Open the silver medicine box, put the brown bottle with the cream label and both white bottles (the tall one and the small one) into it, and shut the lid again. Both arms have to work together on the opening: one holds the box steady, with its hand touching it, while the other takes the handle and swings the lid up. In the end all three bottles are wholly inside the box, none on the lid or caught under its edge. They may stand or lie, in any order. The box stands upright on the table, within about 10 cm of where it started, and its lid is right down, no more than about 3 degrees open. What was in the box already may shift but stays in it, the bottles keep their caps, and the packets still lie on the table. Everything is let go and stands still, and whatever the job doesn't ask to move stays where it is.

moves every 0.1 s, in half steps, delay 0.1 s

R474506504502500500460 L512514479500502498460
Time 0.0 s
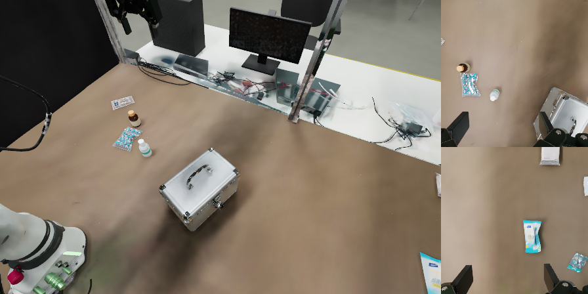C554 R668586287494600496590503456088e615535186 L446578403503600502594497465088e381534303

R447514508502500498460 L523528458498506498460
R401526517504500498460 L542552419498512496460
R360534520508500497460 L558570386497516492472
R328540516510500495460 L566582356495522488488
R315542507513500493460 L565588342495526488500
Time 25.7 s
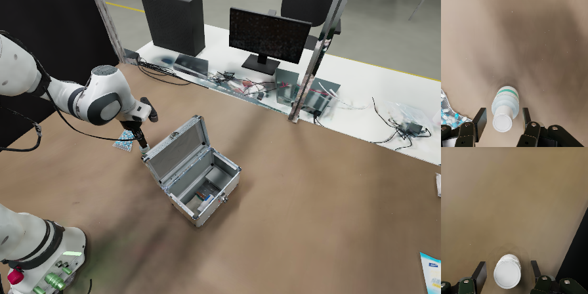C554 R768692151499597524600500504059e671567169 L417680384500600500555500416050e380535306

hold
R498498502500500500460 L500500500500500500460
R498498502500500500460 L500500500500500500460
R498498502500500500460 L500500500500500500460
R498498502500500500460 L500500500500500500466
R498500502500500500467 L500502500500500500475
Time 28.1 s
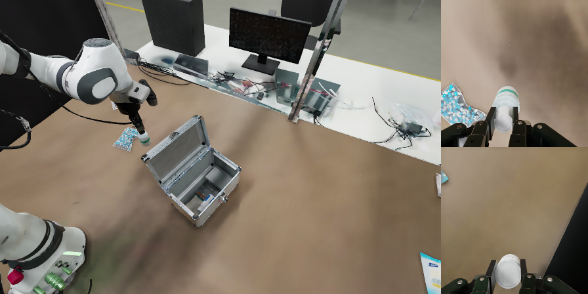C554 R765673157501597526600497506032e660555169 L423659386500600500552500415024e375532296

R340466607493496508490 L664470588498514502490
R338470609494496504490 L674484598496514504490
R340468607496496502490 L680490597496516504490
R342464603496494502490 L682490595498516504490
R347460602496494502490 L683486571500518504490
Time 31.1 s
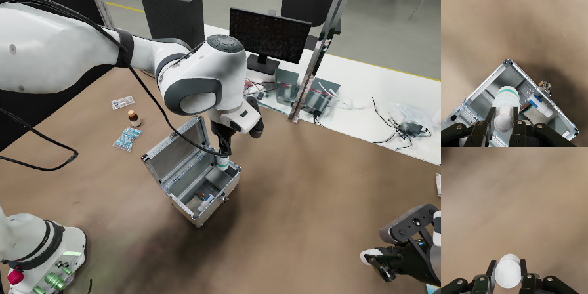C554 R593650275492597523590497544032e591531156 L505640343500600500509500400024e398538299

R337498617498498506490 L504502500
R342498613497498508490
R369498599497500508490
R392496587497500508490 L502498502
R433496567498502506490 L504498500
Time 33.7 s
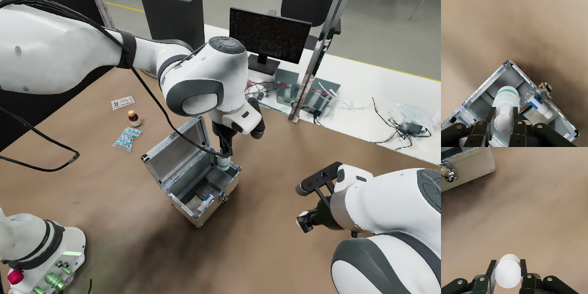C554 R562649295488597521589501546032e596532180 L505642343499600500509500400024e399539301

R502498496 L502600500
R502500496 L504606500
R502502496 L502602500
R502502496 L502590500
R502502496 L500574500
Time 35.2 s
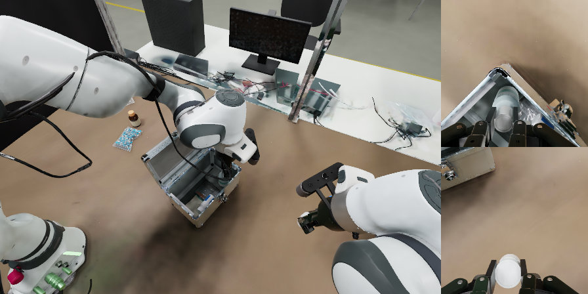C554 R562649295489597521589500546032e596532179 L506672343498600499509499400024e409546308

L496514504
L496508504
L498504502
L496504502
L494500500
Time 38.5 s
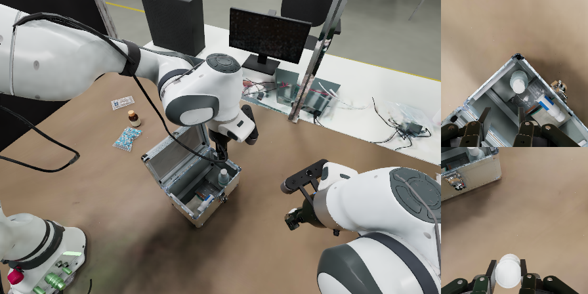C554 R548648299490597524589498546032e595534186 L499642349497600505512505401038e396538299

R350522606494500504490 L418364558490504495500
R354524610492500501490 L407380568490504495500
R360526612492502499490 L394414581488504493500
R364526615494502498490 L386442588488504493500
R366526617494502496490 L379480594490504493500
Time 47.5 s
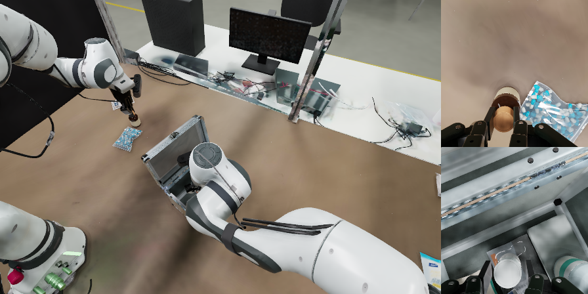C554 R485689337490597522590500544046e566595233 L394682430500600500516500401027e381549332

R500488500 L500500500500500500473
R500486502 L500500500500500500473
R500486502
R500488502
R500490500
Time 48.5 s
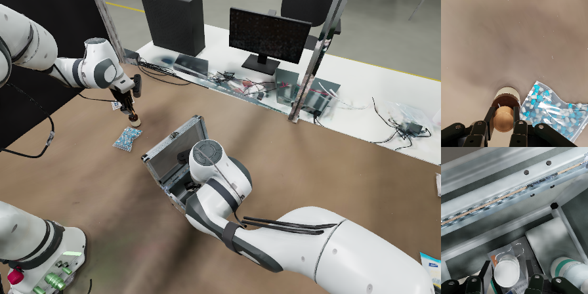C554 R485683338490597523590499544046e567591232 L394682430500600500516500401027e381548332

R517350481 L500474500
R532348470 L500448500
R568378449 L508408499
R599408431494496500500 L516376495
R633448409494496500500 L547376485
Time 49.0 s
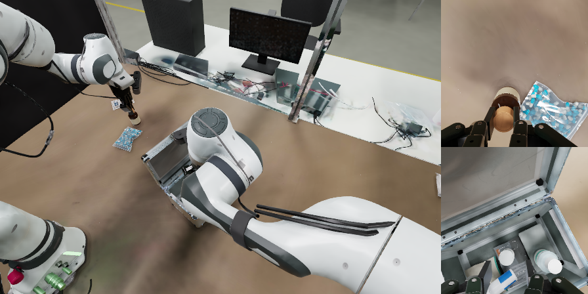C554 R489657337489597524590499543046e571577228 L395677431501600499516499401027e380547330

R653472398 L574390477
R666488387 L613424468502504504490
R673492382 L639454464502506506490
R671490382 L653472465501506508490
R666484385 L657478469501506508490
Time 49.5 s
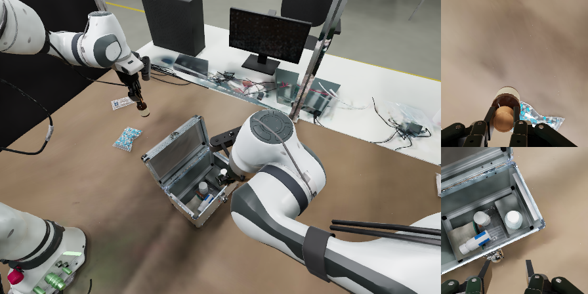C554 R519651321489597521590501544046e590551213 L419659425503600499516498401027e383542322

R664478389 L654478475503504508490
R662474395 L652480483504504506490
R653472402 L651482487504504506490
R647472410 L653482489504506506490
R617472426506500498500 L653482485503506508490
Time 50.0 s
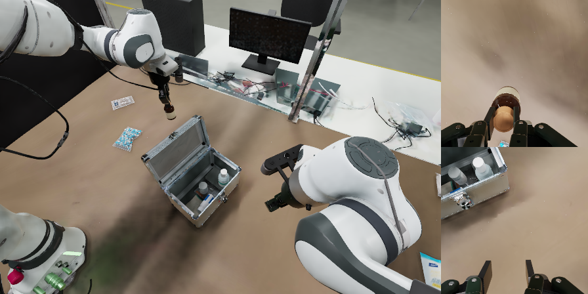C554 R549649303489598518590502544046e597536192 L452655417503600498514498401027e392545321

R592474442508500499500 L656480483503506508490
R550476469508500501500 L654478473506504506490
R521480489508500503500 L653476467506504506490
R504482504508500505500 L646472454506504506490
R495484512508500505500 L642468446506504506490
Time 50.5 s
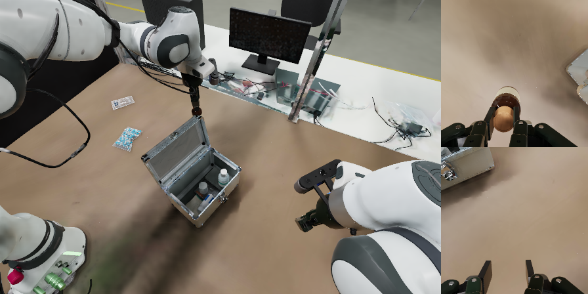C554 R561647294491598518590500544046e596532179 L480651408502600497512497401027e402550322

R495484516508500505500 L633464433506504504490
R495482516508500505500 L624462420506504504490
R497484512506500502500 L591466400508504505490
R500488506 L560468384508504505490
R500492502 L509476368508504505490
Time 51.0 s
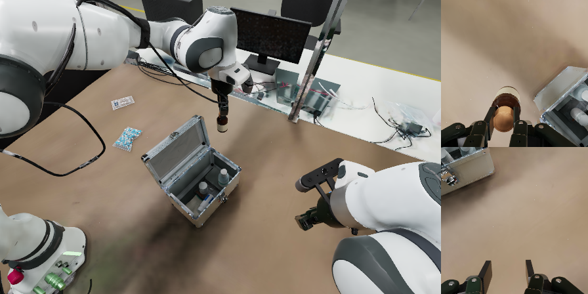C554 R561646296490597521590500544046e596532178 L506645388502600497510496401027e409552319

R498496500 L464478357508504505490
L420480358510504505490
L397482366510504503490
L395486390512504501490
L406492413510502499490
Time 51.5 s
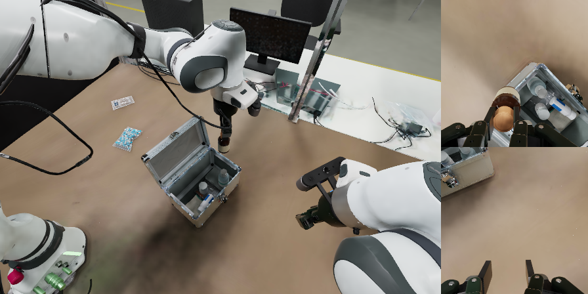C554 R561645296490597522590500544046e595532177 L504643361499600496508496400027e404543307

L435496449510502497490
L460498475508500497490
L480500495506500496490
L492500501506500496490
L498500504506500496490
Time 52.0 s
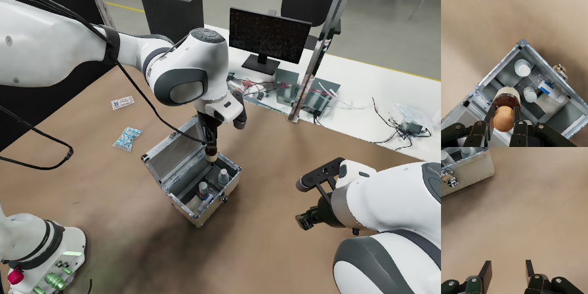C554 R561645296490597521590500544046e595532177 L494642352498600497507498400027e395537299

L498500504506500496490
L496498504
L494496502
L494494502
L494494504
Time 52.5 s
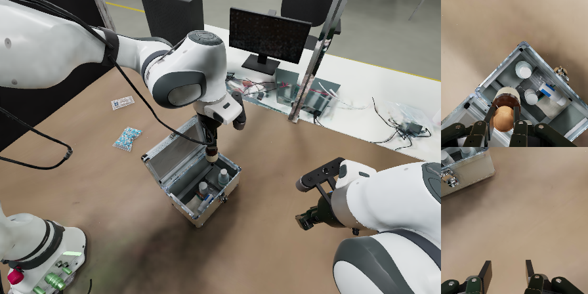C554 R561645296490597521590500544046e595532177 L494642352500600499507499400027e394536299

L496498504
hold
hold
L502502502
L504502500
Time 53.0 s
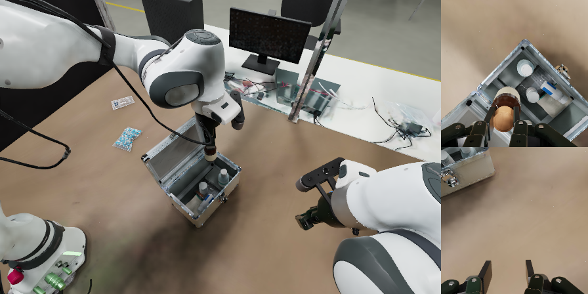C554 R561645296490597521590500544046e595532177 L494641352500600500507500400027e394536298

L504502500
L512526505500498500490
L519550509498496500490
L519578509
L515600509
L514608507
L510604505
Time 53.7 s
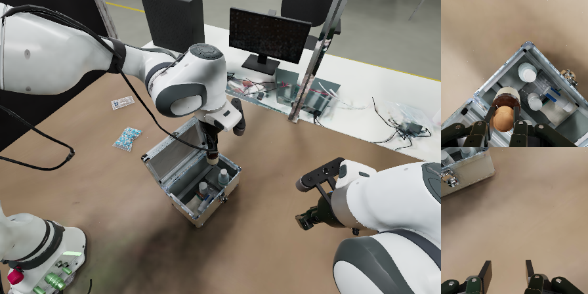C554 R561645296490597521590500544046e595532177 L495651353500600500508500400027e397538301

L506592504
L506576504
L504562504
L504546504
L502538504
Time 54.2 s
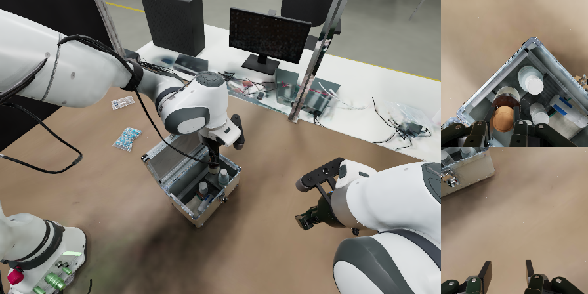C554 R561645296490597521590500544046e595532177 L496667353500600500508500400027e403542305

L502532506
L502528506
L502528506
L502528506
L502528506
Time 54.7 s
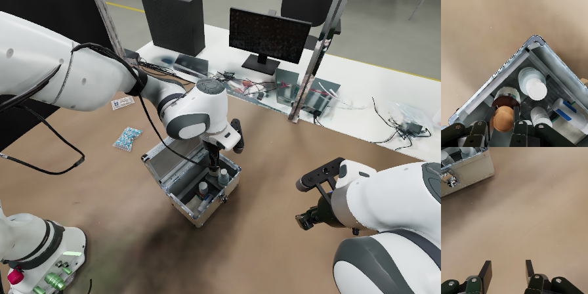C554 R561645296490597521590500544046e595532177 L496672353500600500508500400027e405544307

L502528506
L500522506
L500518506
L500512506
L500508506
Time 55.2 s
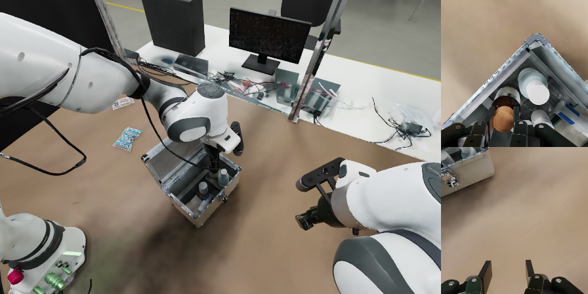C554 R561645296490597521590500544046e595532177 L496674353500600499508499400027e406544308

L500508506
L500508506
L500508506
L502506504
L502504502
L504500502
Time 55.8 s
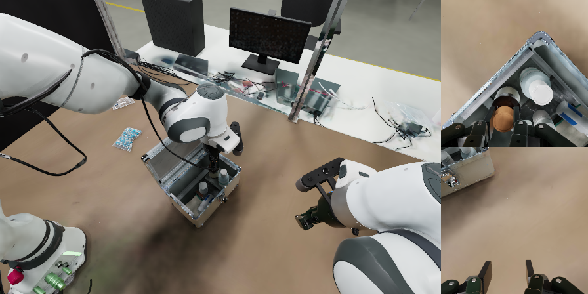C554 R561645296490597521590500544046e595532177 L496675353500600500509500400027e406545308

L504498502
L504498502
L504498502
hold
hold
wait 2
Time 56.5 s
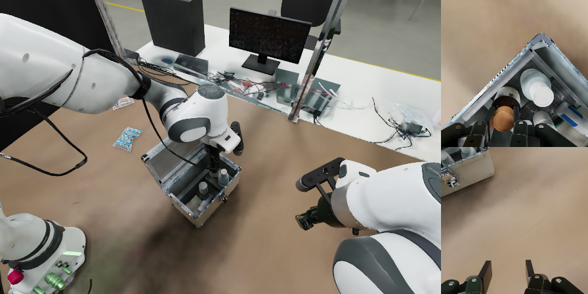C554 R561645296490597521590500544046e595532177 L496676354500600500509500400027e406545308

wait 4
L498498500500500500514
L498498500500500500514
L498498498500500500514
L498498498500500500510
hold
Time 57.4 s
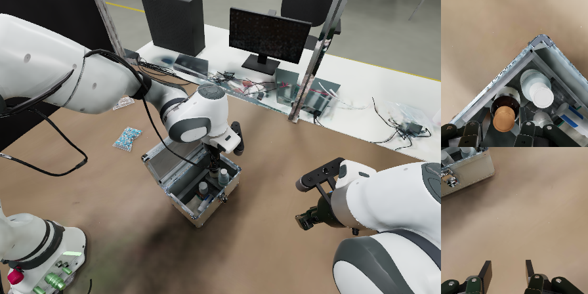C554 R561645296490597521590500544046e595532178 L496676354500600500509500400041e406545308

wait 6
L498472500
L498446500
L496396498
L496356498
L494324496488492497500
L491308491476484496500
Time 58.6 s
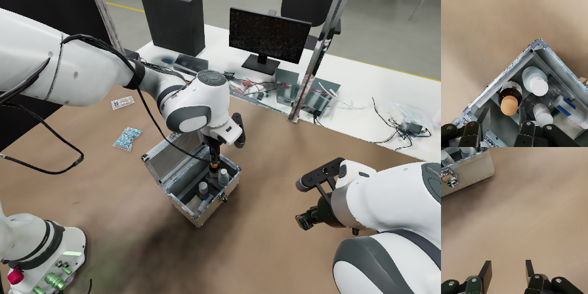C554 R561645296490597521590500544046e595532178 L496662355499600501509501400041e402542305

L484308493459474491500
L482314499447468486500
L469338510441464480500
L459356519440464476500
L436402530440464470500
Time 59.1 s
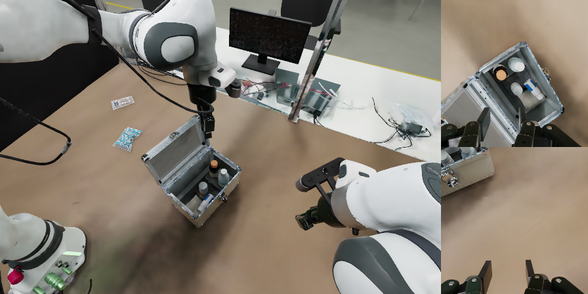C554 R561645296490597521590500544046e595532178 L489623356506596474533473410041e390536301

L419438536442466468500
L399490543443464462500
L387528544443460458500
L379562544445456452500
L377578541447454448500
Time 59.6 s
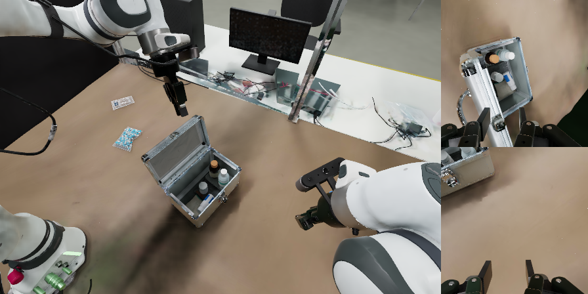C554 R561645296490597521590500544046e595532178 L470619365530581449546441434041e383535305

L385580538455458449500
L395578541461462451500
L434574529473470458500
L469570518480476465500
L514560497490486473500
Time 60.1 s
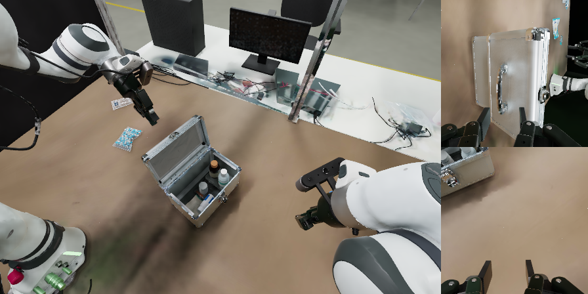C554 R561645296490597521590500544046e595532178 L444637372561553442542416467041e377537312

L543548481497492480500
L547528487501494484500
L538514499505494488500
L528504508507494488500
L521502516509492489500
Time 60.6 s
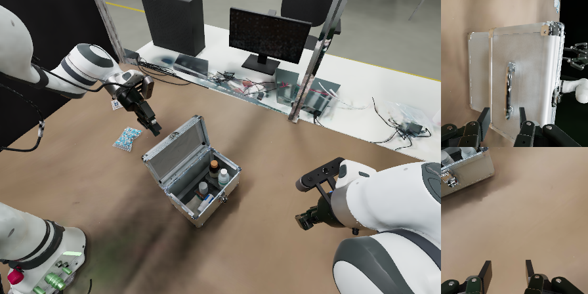C554 R561645296490597522590500544046e595532178 L447643368563548439539413472041e378538316

L519500517507492488500
L519500515507492488500
L513502511507494490500
L508502507504496494500
L504502502
